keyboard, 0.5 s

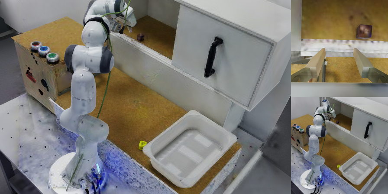R -58 956 1718, 27 91 32, 76 0 -65, 62. Camera 1266, 4 65 75, 100 -6 0

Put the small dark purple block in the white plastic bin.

> d34 f5 s7 q1 z6
